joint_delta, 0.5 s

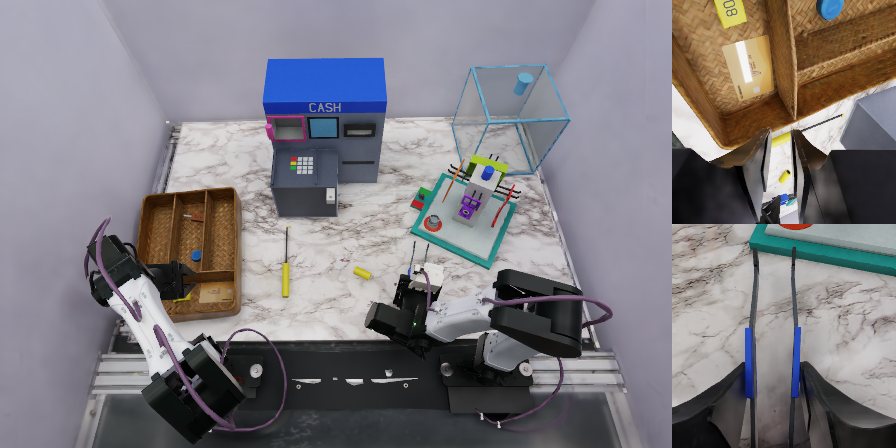R joints 71 87 22 -9 72 74, 205 -164 37, 92 -23 -31, -25 -97 -1, 39. L joints 41 55 43 -58 17 -52, 180 369 132, 43 2 -90, 90 2 43, 14. Camera -160 21 979, 49 1 -87, 0 -100 -1

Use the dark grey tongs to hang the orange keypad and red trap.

R501519475545472495497 L500500500500500500499
